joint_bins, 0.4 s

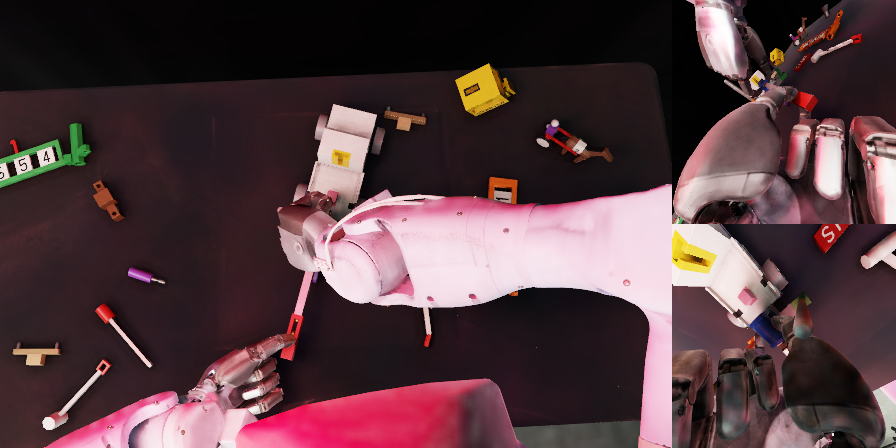R joints 104 -15 -40 96 -127 13 -8, 418 25 73, 47 -20 -86, -36 -93 3, 24, tips -51 -72 198, -47 -105 199, -28 -75 101, -8 -76 93, 11 -84 84. L joints 39 -68 -2 118 17 -18 5, 259 86 67, 39 -92 2, -9 -6 -99, 10, tips -43 86 191, -43 104 190, -28 79 97, -7 80 91, 12 87 82. Camera 240 24 946, 20 -2 -98, -11 -99 0

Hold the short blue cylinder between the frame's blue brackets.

129 127 129 129 129 127 129 0 128 128 128 128 128 128 128 128 128 128 128 128 128 128 128 128 127 128 128 128 128 128 0 128 128 128 128 128 128 128 128 128 128 128 128 128 128 128
